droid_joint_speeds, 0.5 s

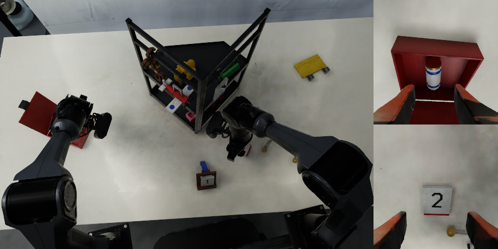R joints 30 117 -72 -5 66 -22, 266 -129 50, -14 -22 -97, 85 -52 0, 72. L joints -2 106 -63 35 45 86, 364 401 70, 13 42 -90, -95 30 0, 45. Camera 73 59 874, 31 -2 -95, -8 -100 -1

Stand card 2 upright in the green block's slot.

[0.00, 0.07, 0.07, -0.01, -0.14, 0.00, 0.28, 0.00, 0.00, 0.00, 0.00, 0.00, 0.00, 0.55]
